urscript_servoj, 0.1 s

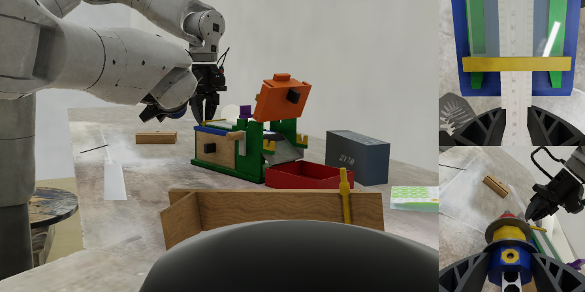R joints 47 3 -61 -131 35 -11 27, 343 -80 179, 33 89 -31, 80 -9 59, 36. L joints 142 74 -120 -75 -76 39 -56, 494 158 109, 0 0 -100, -95 -30 0, 25. Camera 49 -1060 294, 37 91 -19, 93 -37 0
servoj([0.8219, 0.0589, -1.0654, -2.2946, 0.6134, -0.1873, 0.4758]) # right
rq_move(153) # right
servoj([2.4782, 1.2944, -2.0993, -1.3119, -1.3222, 0.6754, -0.9793]) # left
rq_move(184) # left

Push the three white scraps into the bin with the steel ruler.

rq_move(191) # right
servoj([2.4849, 1.3043, -2.1038, -1.2995, -1.3258, 0.6789, -0.9832]) # left
rq_move(221) # left
